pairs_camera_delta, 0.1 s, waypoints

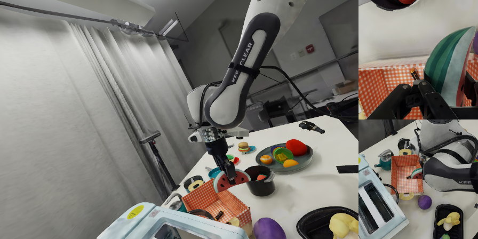R 182 217 522, 37 92 14, 13 10 -99, 44. Camera 469, -44 -90 -6

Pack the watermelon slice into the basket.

position x=-58 y=+30 z=+38 rotation rx=-0.2 ry=+0.3 rz=-1.0 grip=-40
